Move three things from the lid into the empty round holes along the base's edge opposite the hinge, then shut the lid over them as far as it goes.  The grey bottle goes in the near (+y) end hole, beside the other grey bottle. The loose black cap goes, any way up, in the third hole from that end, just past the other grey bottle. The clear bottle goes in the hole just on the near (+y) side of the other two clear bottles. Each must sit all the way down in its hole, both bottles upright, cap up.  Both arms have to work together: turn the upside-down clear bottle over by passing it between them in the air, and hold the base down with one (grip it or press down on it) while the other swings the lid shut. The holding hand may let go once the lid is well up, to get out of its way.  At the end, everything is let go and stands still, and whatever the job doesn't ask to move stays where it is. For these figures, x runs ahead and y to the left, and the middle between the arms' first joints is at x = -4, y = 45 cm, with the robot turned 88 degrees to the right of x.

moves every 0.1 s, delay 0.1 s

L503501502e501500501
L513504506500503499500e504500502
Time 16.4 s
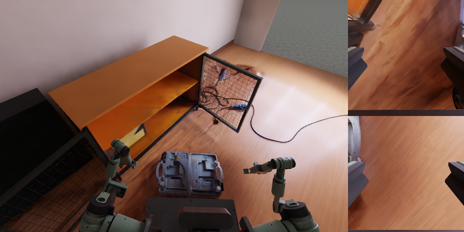C548 R638792371502597525600498498077e654773310 L411788378500600501600500497077e393764335

L527506511501507498500e508499504
L540509516502510497500e511498507
L553511520502513496500e515497509
L566512520503516496500e519496511
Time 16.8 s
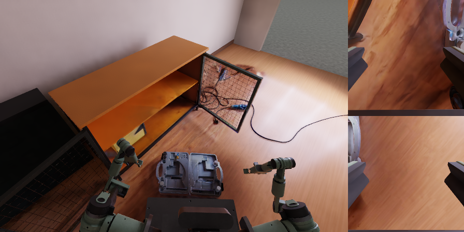C548 R638792371502597525600498498077e654773310 L424790384504600504599496485076e397763338

L578513518503518495500e523495512
L587515514503519494500e525494513
L594516509503520493500e527493513
L601518502503521492500e530492513
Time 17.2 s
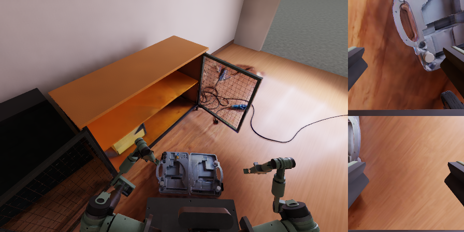C548 R638792371502597525600498498077e654773310 L460795391515599506590489457076e407760343

L604519494503521492500e533490512
L604520486504520493500e534489512
L601521479504519493500e535487511
L596523474503519493500e536487509
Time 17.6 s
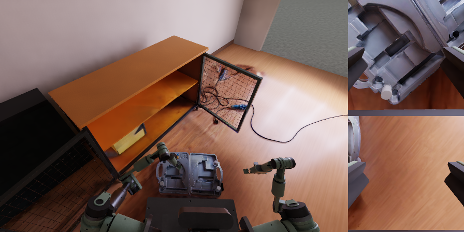C548 R638792371502597525600498498077e654773310 L500801388527596505573483434076e419756348

L590525470504519493500e537486508
L583526468504517494500e537485506
L576525469505516494500e538484504
L567524472506514494500e536485502
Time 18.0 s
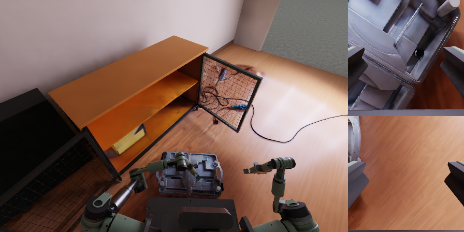C548 R638792371502597525600498498077e654773310 L543812372540592501546481413076e437749351

L558525475506512495500e534485500
L552522480507512495500e533485499
L545520484507511495500e531486497
L539518489507509495500e527488496
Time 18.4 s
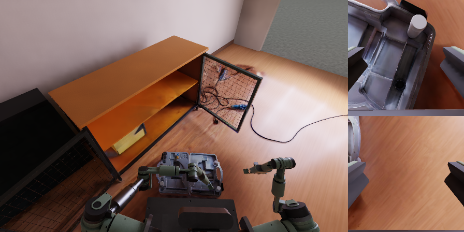C548 R638792371502597525600498498077e654773310 L568821361548588501526486404076e451743351

L533516493507508496500e525489495
L527513496507507496500e522490495
L522510498506505497500e517492496
L516507500505504498500e514493496
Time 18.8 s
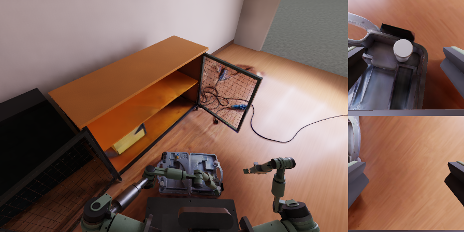C548 R638792371502597525600498498077e654773310 L582826357554584503514495401076e460738349

L511505501504503498500e509496497
L506504501e505498498
L500504503e502500499
L499503502
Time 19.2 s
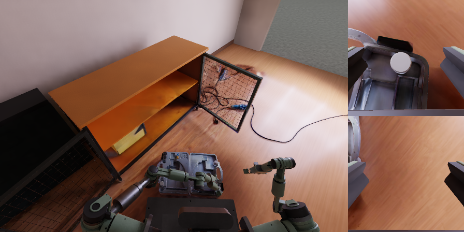C548 R638792371502597525600498498077e654773310 L587827357557582504509499400076e464736348

L498503501
L498503501
L498503502
L499503502
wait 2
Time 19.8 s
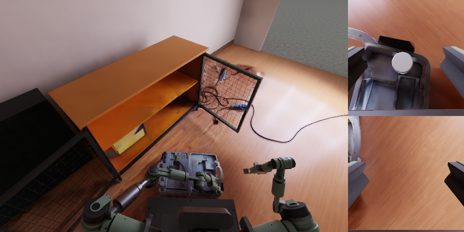C548 R638792371502597525600498498077e654773310 L587828358556582505510499400076e465736348

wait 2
L499506500500500500473
L499512501500500500473
L499514501500500500480
L499513500
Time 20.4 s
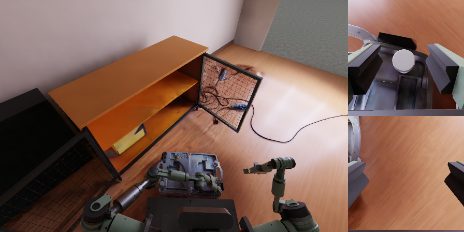C548 R638792371502597525600498498077e654773310 L586831358556582505510499400047e465738347

L499514501500500500506
L499512501e505499498
L499510499e504497499
L499510500
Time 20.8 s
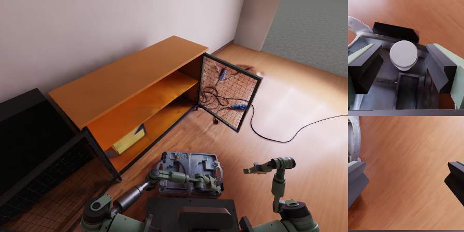C548 R638792371502597525600498498077e654773310 L586837358556583505510499400048e466739345

L500506500500500500467
L501501500500500500467
L501500500500501500477
L500500500500501500489
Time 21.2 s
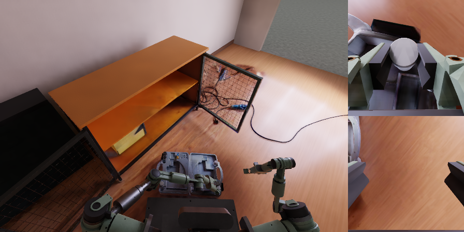C548 R638792371502597525600498498077e654773310 L586839358556582505509499400027e467739344

L500500500500500500489
L500500500500499500489
L500492500
L500485500
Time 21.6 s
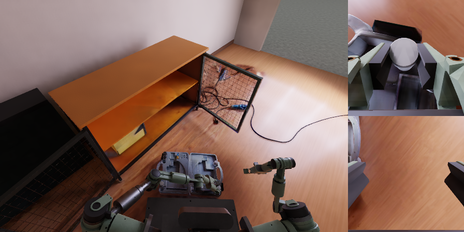C548 R638792371502597525600498498077e654773310 L586839359557582505510499401027e467739344

L501477502
L501471501
L495470502
L488471502
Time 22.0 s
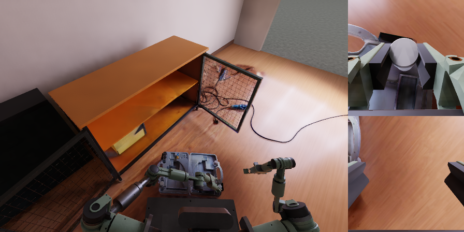C548 R638792371502597525600498498077e654773310 L586828358556582505510499401027e464734350

L485471502e482479522
L485471501e483478520
L492483503
L498496502
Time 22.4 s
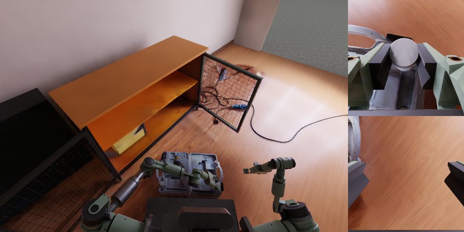C548 R638792371502597525600498498077e654773310 L580816358557582505510499400027e458727357

hold
hold
L498500498500501500490e498502500
L494501491498502499490e490510499
L488503483495503498490e480521498
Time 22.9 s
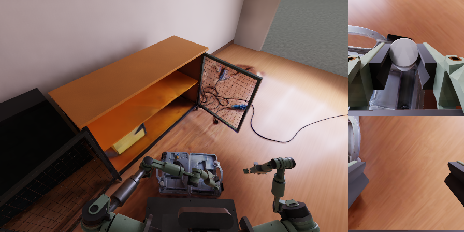C548 R638792371502597525600498498077e654773310 L579816358557582504509499400027e455728358

L482502477494504498490e471531494
L475501476494505497490e462539490
L468498479493505495490e453545484
L459496485494504493490e444549477
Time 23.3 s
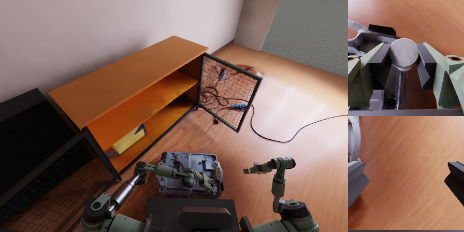C548 R638792371502597525600498498077e654773310 L571815349560580493500491400027e442741355

L450496493496503493490e440549468
L440498502499502494490e437548459
L429501509502501495490e435542452
L419503512503499496490e434536444
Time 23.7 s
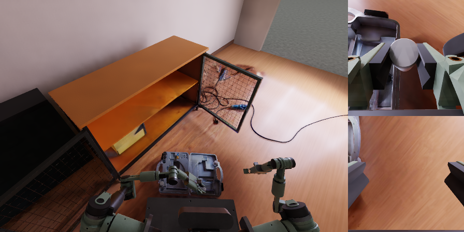C548 R638792371502597525600498498077e654773310 L548813348567573487493489401027e416761341

L410508515505498499490e435528440
L405510513508497501490e440519439
L403511509508497503490e443511439
L406511505508498506490e452504444
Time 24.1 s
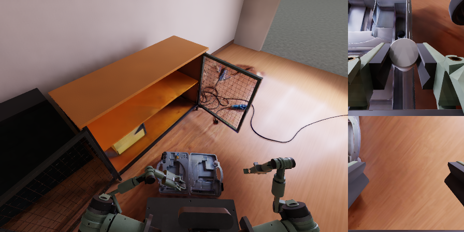C548 R638792371502597525600498498077e654773310 L509815355569573496494500400027e389772317

L416508501507499507490e461499451
L428506498506500507490e468496459
L447504496504499505490e477495469
L469502497502499503490e486496481
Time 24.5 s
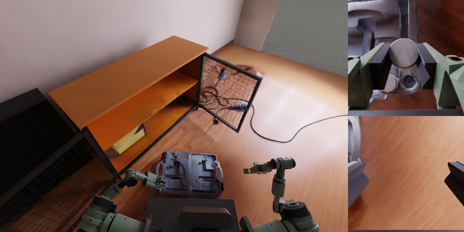C548 R638792371502597525600498498077e654773310 L476818357562578505494511401027e373772299

L488502498e495499494
L498500500
hold
hold
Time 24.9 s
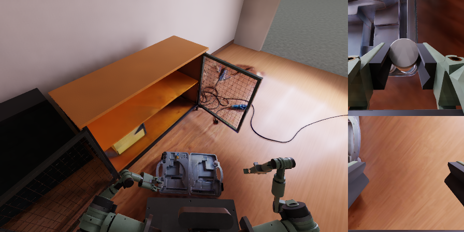C548 R638792371502597525600498498077e654773310 L470819356560580506494512401027e370771295

hold
L500503500
L500507500
L500509500
L500509500
L500509500
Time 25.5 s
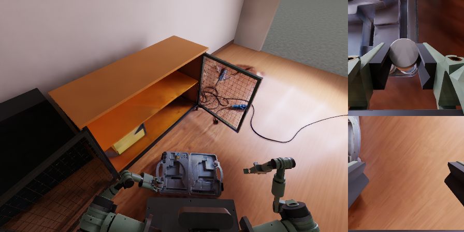C548 R638792371502597525600498498077e654773310 L471820357561579506494513401027e370771294

L500509500
L500509500
L500509500
L500509500
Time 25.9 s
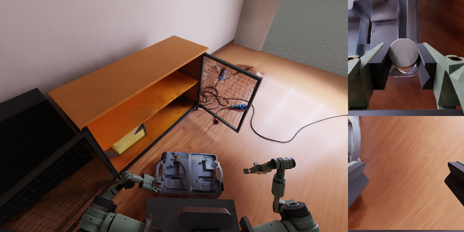C548 R638792371502597525600498498077e654773310 L471824357561579506494512401027e371772293

L500510499
L500509500
L499508500
L500508500
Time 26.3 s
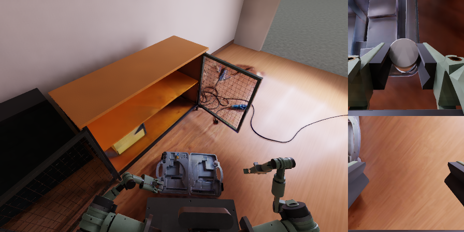C548 R638792371502597525600498498077e654773310 L471828357561579506494512401027e371773292

L500508500
L500507500
L500507500
L500507500
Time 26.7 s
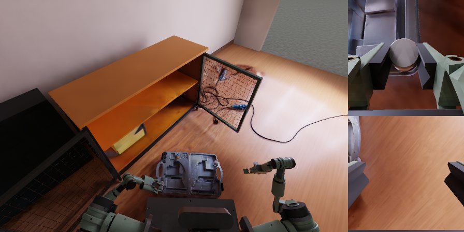C548 R638792371502597525600498498077e654773310 L471832357561579506494512401027e372773291

L500506500
L500505500
L500504500
L500504500
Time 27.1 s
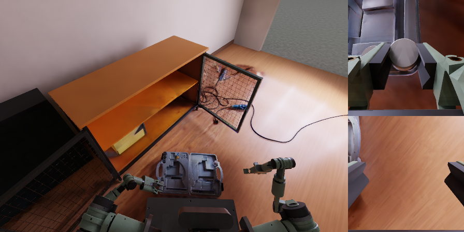C548 R638792371502597525600498498077e654773310 L471834357561579506494512401027e372773290

L500504500
L500503500
L500503500
L500503500
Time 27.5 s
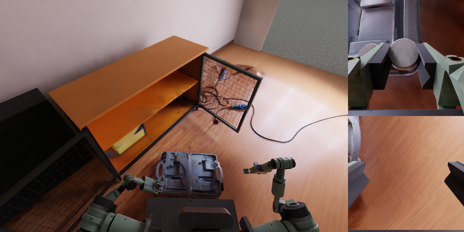C548 R638792371502597525600498498077e654773310 L470836357561579506494512401027e372773290

L500502500
L500502500
L500502500
L500502500
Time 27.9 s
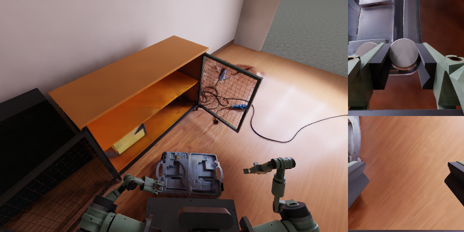C548 R638792371502597525600498498077e654773310 L470837357561579506494512401027e373773290

L500503500
L500503500
L500502500
L500502500
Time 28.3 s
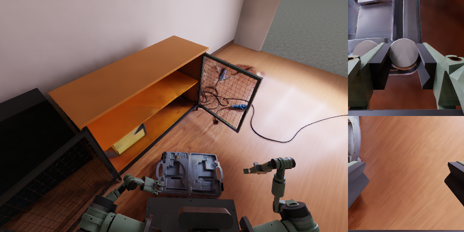C548 R638792371502597525600498498077e654773310 L470838357561579506494512401027e373774289

L500502500
L500502500
hold
hold
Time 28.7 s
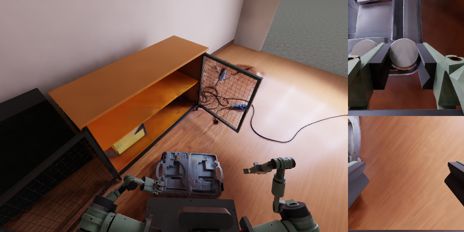C548 R638792371502597525600498498077e654773310 L471838357561579507494513401027e373774289

hold
hold
L500500499501501500514
L500499499501501500509
L500486499500500500506
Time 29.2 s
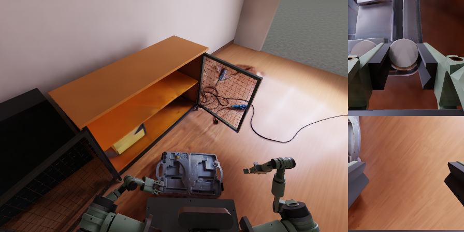C548 R638792371502597525600498498077e654773310 L471839357561579507494513401032e373774289

L500474500
L500462500500500500518
L500452501500500500518
L500471501501501500514
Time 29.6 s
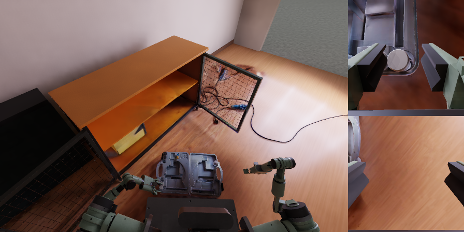C548 R638792371502597525600498498077e654773310 L470827356560580506494512401045e371772291

L499493501
hold
hold
hold
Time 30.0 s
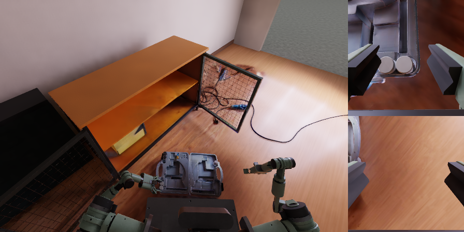C548 R638792371502597525600498498077e654773310 L471821356561579507493513401053e370772294

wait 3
R499501502e499500501
R494504509499501502500e495500505
R488507517498501504500e490499510
R483510525498501504500e486498514
R477515531497502505500e482498517
